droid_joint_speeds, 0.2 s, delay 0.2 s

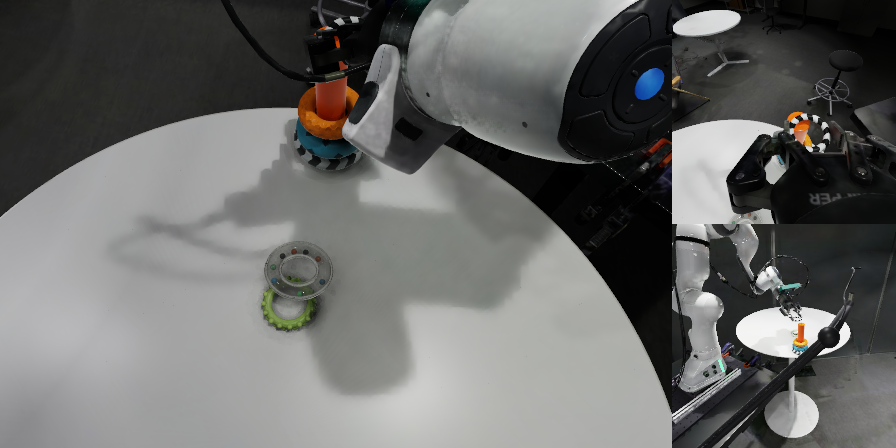R joints 5 13 -10 -128 -54 111 -39, 455 -218 221, -26 -76 -59, -94 33 -2, 59. Camera 729 62 573, -30 -32 -90, -75 66 1

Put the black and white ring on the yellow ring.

[-0.03, 0.01, -0.03, -0.01, -0.04, 0.05, -0.01, 0.78]
